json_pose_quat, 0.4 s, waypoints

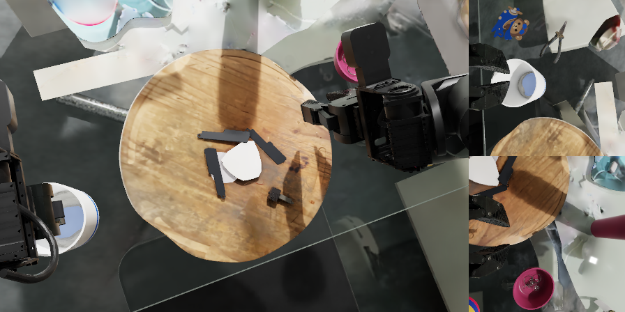R 299 -167 98, 37 -2 -93, 1 -100 2, 31. L 252 294 197, 1 10 -100, -11 -99 -10, 14. Camera 203 141 867, 7 -18 -98, -32 -94 15
{"right": {"position": [0.299, -0.167, 0.098], "rotation": [0.009, 0.982, 0.005, 0.188], "gripper": 0.031}, "left": {"position": [0.252, 0.294, 0.197], "rotation": [0.049, -0.997, 0.056, -0.003], "gripper": 0.014}}

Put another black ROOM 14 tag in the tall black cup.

{"right": {"position": [0.228, -0.020, 0.088], "rotation": [0.016, 0.965, -0.047, 0.256], "gripper": 0.025}}
